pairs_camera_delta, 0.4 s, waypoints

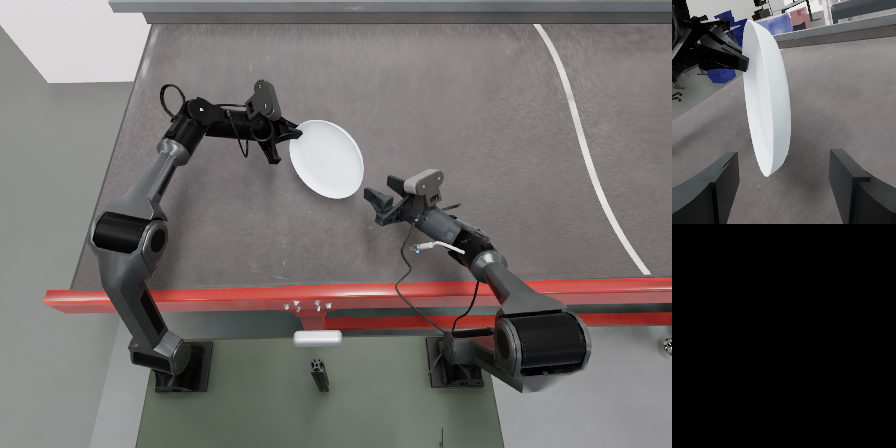R 90 -80 852, -66 -52 54, 75 -39 54, 64. L -86 -205 895, 77 -5 64, -29 -91 29, 7. Camera 888, -1 -47 -88

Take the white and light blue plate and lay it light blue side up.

R: position x=-49 y=-34 z=+31 rotation rx=+0.2 ry=+0.1 rz=-0.3 grip=-10 | L: position x=+0 y=+0 z=+1 rotation rx=+0.1 ry=+0.0 rz=+0.0 grip=-7
